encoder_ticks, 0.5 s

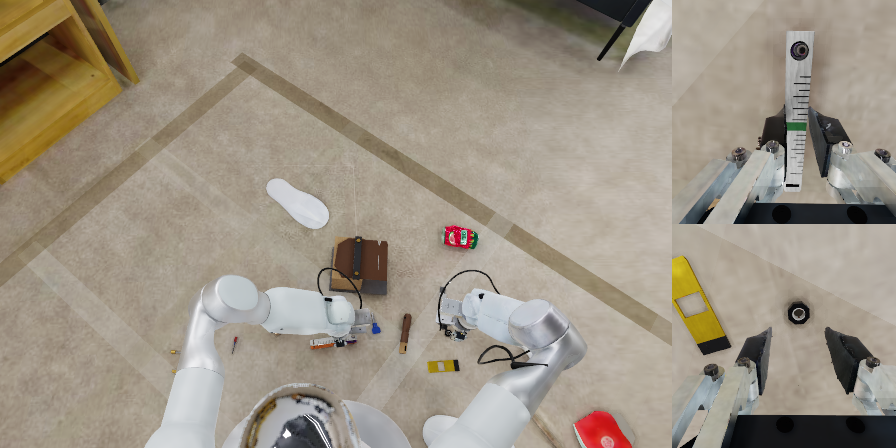R joints 22 45 -123 68 52 -7 -23, 388 -439 58, 0 1 -100, 97 -24 0, 41. L joints -14 -92 102 -70 -82 42 1, 367 -70 61, 0 -4 -100, -99 -12 1, 17. Camera 80 -30 1531, 43 -2 -90, -1 -100 2
2296,2559,647,2825,2640,1968,1786,41,1889,1007,3214,1247,1119,2522,2060,17

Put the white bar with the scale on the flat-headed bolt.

2296,2559,647,2825,2640,1968,1786,42,1892,1006,3212,1246,1119,2521,2054,0
